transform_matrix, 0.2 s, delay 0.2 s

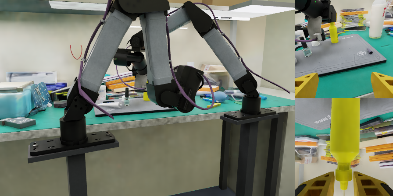R 401 -87 118, 65 -55 -52, 64 77 0, 20. L 121 -46 83, 94 -32 -8, -33 -94 -12, 65. Camera -582 382 238, 89 -42 -19, -43 -90 -1
right matrix: -0.401 0.644 0.652 0.401 0.338 0.765 -0.548 -0.087 -0.851 0.001 -0.525 0.118; gripper: 0.020
left matrix: 0.032 -0.332 0.943 0.121 -0.137 -0.936 -0.325 -0.046 0.990 -0.119 -0.075 0.083; gripper: 0.065

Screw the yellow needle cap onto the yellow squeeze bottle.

right matrix: -0.396 0.643 0.656 0.400 0.341 0.766 -0.545 -0.084 -0.853 0.008 -0.522 0.111; gripper: 0.014
